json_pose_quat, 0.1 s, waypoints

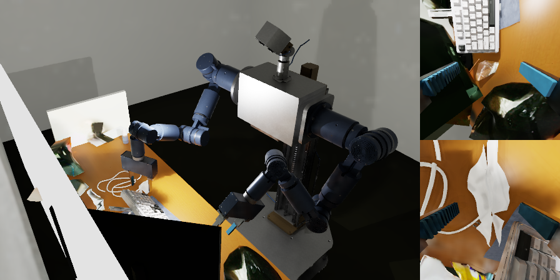R 533 -362 44, 5 1 -100, -42 91 -1, 89. L 504 145 163, 57 -25 -78, -80 7 -60, 92. Base. Head -22 51. Camera 1094 777 1141, -54 -63 -56, -76 65 0
{"right": {"position": [0.533, -0.362, 0.044], "rotation": [0.024, -0.213, 0.977, 0.001], "gripper": 0.089}, "left": {"position": [0.504, 0.145, 0.163], "rotation": [0.142, -0.614, 0.718, -0.298], "gripper": 0.092}, "base": [0.000, 0.000, 0.000], "head": [-0.383, 0.899]}

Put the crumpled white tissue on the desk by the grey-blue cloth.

{"right": {"position": [0.533, -0.362, 0.037], "rotation": [0.026, -0.203, 0.979, 0.003], "gripper": 0.088}, "left": {"rotation": [0.143, -0.614, 0.717, -0.298], "gripper": 0.091}, "head": [-0.379, 0.894]}
